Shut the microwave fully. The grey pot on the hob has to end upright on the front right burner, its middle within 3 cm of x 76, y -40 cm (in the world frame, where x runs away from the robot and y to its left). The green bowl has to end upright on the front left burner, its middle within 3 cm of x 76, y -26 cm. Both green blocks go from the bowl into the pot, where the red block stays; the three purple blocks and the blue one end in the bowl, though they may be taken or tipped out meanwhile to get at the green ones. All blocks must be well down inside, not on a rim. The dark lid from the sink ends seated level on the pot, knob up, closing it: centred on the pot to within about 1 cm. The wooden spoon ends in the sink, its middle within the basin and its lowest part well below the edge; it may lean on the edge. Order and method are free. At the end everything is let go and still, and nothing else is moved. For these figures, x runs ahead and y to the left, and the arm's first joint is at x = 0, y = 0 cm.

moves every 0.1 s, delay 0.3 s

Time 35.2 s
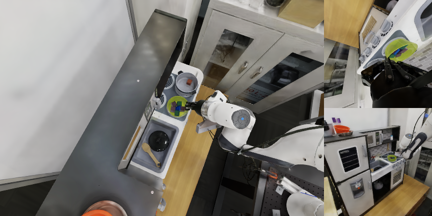C572 R537702321464582545407473475002e631590231

hold
R501500500500500500519
R501500500500500500519
R500500500500500500518
R500500500500500500510
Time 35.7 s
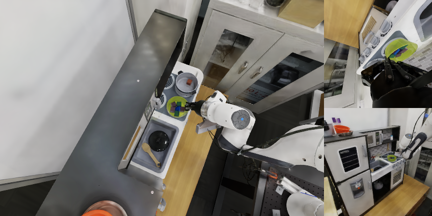C572 R536702321464582545407473474003e631590231

R504489494
R508479488501501499500
R500476483501506495514
R489483483501511491513
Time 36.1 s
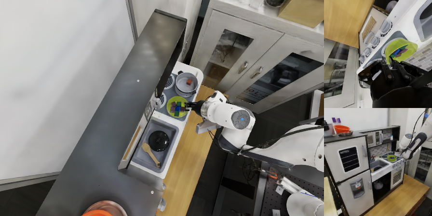C572 R537702321464582545407473474022e631590230

R476491487501513489511
R478494494501512490500
R488498502501508494500
R490498501500506496500
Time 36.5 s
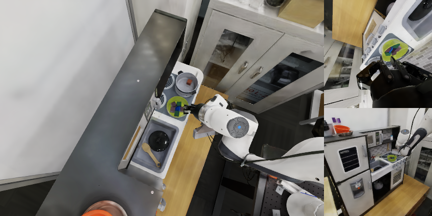C572 R535693314476584548403481484034e629585221

R490498498499507496500
R487497496499507495500
R487498495500505496500
R494500499500503498500
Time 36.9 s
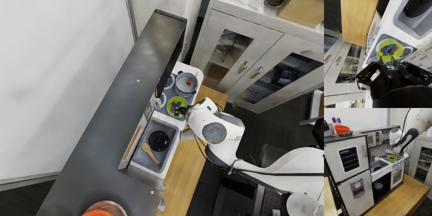C572 R530692313490586550401490496035e623589217

R496499500500502498500
R494498498499503497500
R491499497499504497500
R490500497499504497500
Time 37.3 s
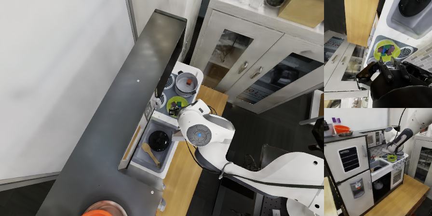C572 R526691311498586551400496503035e619593216

R494500498500503498500
R496500499
R498500499
hold
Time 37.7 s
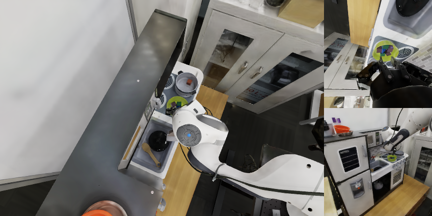C572 R524691311504586550400500508035e616596216

hold
hold
hold
hold
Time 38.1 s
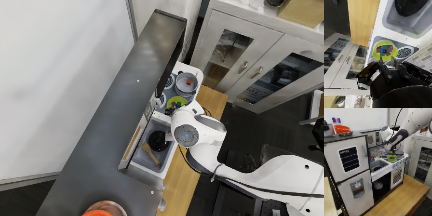C572 R523691310505586550400500509035e616597216

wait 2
R500511500497501501500
R500521500494502501500
R499526501494502501500
R498523501495502501500
